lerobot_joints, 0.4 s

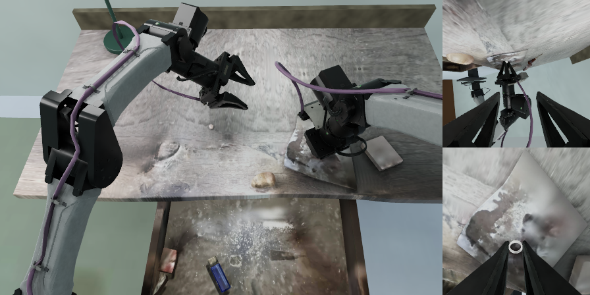R joints 26 123 86 -42 0 0, 398 -158 19, 17 8 -98, 44 -90 0, 20. L joints -21 146 136 -58 54 -102, 469 22 138, -9 -83 -55, 95 -24 22, 56. Camera 19 29 672, 50 7 -86, 5 -100 -5
{"right_j1.pos": 25.6, "right_j2.pos": 123.0, "right_j3.pos": 86.1, "right_j4.pos": -42.3, "right_j5.pos": 0.0, "right_j6.pos": -0.2, "right_grip.pos": 22, "left_j1.pos": -21.2, "left_j2.pos": 146.3, "left_j3.pos": 136.5, "left_j4.pos": -58.2, "left_j5.pos": 54.1, "left_j6.pos": -101.7, "left_grip.pos": 63}

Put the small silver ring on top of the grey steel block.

{"right_j1.pos": 20.1, "right_j2.pos": 112.7, "right_j3.pos": 86.2, "right_j4.pos": -51.3, "right_j5.pos": 0.0, "right_j6.pos": 0.2, "right_grip.pos": 19, "left_j1.pos": -21.2, "left_j2.pos": 146.3, "left_j3.pos": 136.5, "left_j4.pos": -58.2, "left_j5.pos": 54.1, "left_j6.pos": -101.7, "left_grip.pos": 63}
